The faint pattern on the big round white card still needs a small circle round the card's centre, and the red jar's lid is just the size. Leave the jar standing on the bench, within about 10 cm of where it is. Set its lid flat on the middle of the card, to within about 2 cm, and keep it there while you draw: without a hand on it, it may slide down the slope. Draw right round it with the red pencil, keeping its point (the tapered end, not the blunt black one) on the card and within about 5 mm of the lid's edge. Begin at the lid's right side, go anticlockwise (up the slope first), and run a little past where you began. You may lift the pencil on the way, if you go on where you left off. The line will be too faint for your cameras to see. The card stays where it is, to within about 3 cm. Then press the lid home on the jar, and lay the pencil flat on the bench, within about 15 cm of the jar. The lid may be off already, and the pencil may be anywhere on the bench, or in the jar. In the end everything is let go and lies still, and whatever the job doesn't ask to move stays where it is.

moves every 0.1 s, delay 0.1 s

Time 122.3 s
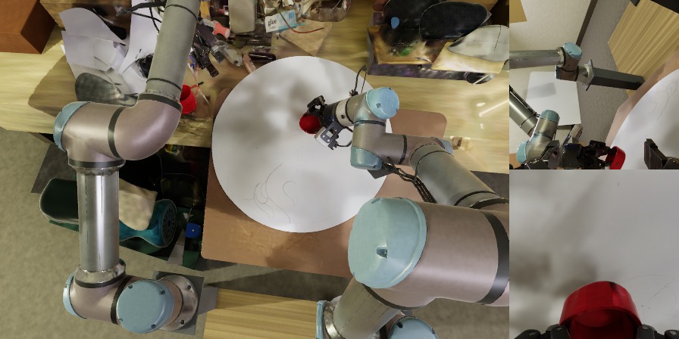C568 R528723380454583532536550422054 L463675396560539431465591521088

R500500500500500500534
R497499502502499499534
R491498508506495495534
R482495517513490489534
R469490527521484481534
R455482537530479474534
R439471543538476469534
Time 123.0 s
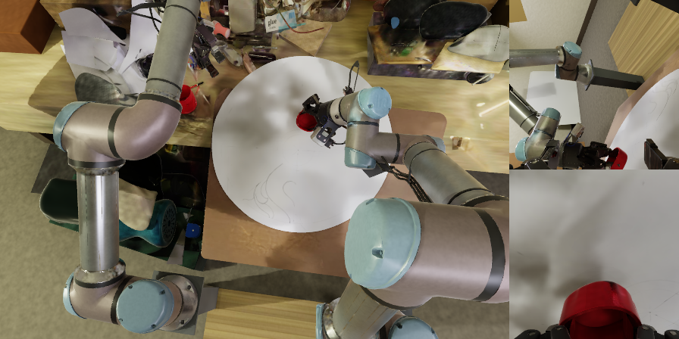C568 R524722383458583536546554429054 L463675396560539431465591521088

R425458546545474466534
R411445543549474465534
R401432535552476465534
R396423524553479468534
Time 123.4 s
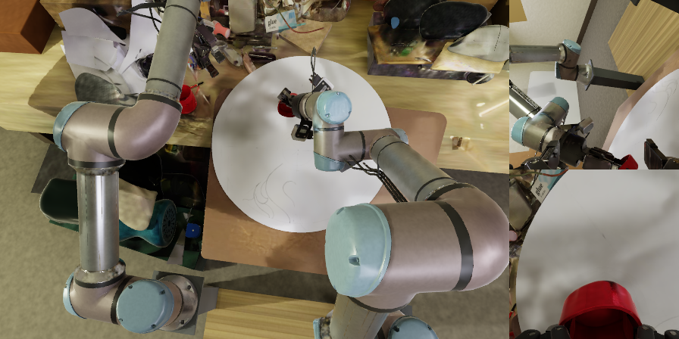C568 R508714394471577556573556461054 L463675396560539431465591521088

R418437513541485477534
R420435502539488480534
R425436492536491483534
R428436485535493485534
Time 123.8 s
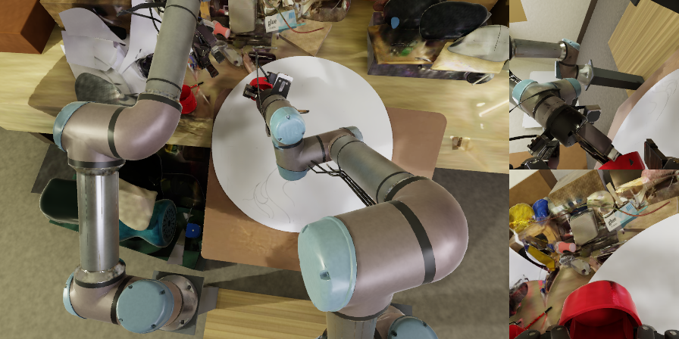C568 R484696398477555580590544496054 L463675396560539431465591521088

R436441482531495488534
R451454482524496492534
R467469487516498495534
R481482491509499497534
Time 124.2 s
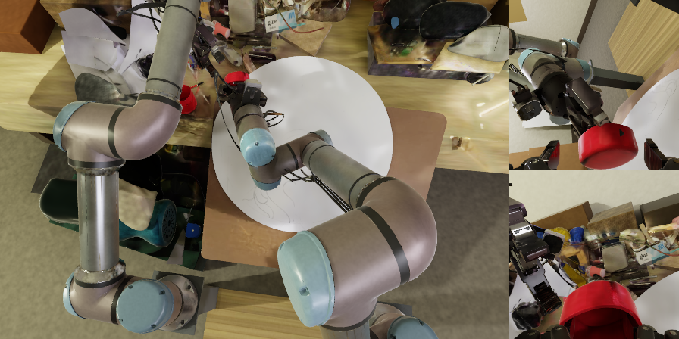C568 R471685395477538590593535508054 L463675396560539431465591521088

R490490495505499499534
R495495498502500499534
R497497499501500500534
R498498500501500500534
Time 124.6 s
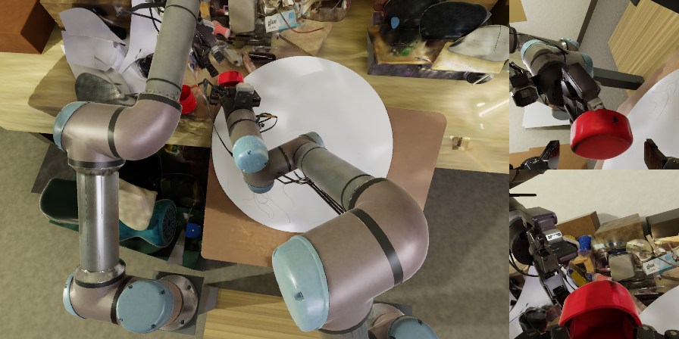C568 R468681394478533592594533511054 L463675396560539431465591521088

R498499500501500500534
R499500500500500500534
R500500500500500500534
R500500500500500500534
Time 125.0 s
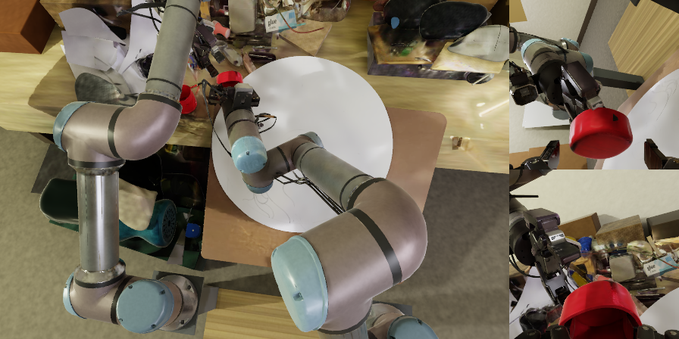C568 R467681394478533592594533511054 L463675396560539431465591521088

R500501500500500500534
R500501500500500500534 L502501498
R500500500500500500534 L508504494499499502500
R501500500500500500534 L514508487498499503500
R501500500500500500534 L520513480497499505500
R501500500500500500534 L522515475497499505500
R500500500500500500534 L519514476497499505500
